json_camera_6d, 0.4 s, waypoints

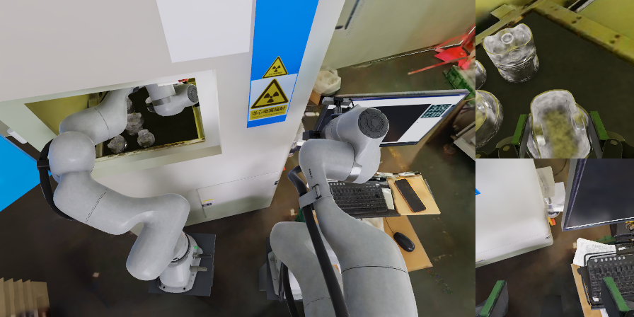R 293 -71 889, -1 2 100, 100 3 1, 86. L -407 -279 1221, -70 -8 71, 54 -72 45, 58. Camera 1365, 2 -48 -88
{"right": {"position": [0.293, -0.071, 0.889], "rotation": [0.031, -0.999, 0.019, 0.999, 0.032, 0.011], "gripper": 0.086}, "left": {"position": [-0.407, -0.279, 1.221], "rotation": [-0.476, -0.692, -0.543, 0.535, -0.718, 0.445], "gripper": 0.058}}

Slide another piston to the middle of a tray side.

{"right": {"position": [0.293, -0.071, 0.889], "rotation": [0.031, -0.999, 0.019, 0.999, 0.032, 0.011], "gripper": 0.086}, "left": {"position": [-0.299, -0.290, 1.246], "rotation": [-0.506, -0.633, -0.586, 0.435, -0.774, 0.461], "gripper": 0.018}}
